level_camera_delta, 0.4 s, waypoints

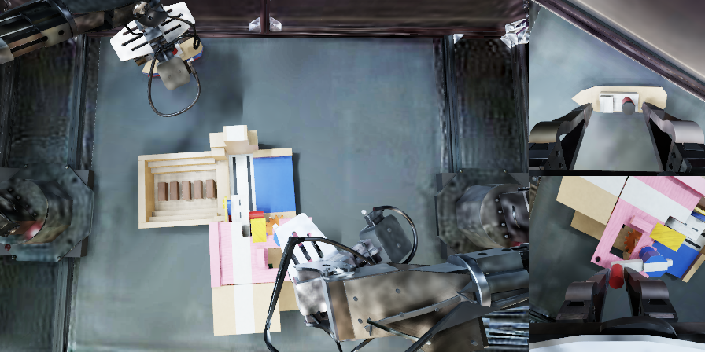R 62 477 -77, -1 100 -1, -49 1 87, 16. L -212 622 349, -9 98 16, 87 0 49, 61. Camera 699, 0 99 12, 100 0 0

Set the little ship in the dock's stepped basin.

R499501503501500499484 L498508503501499500501
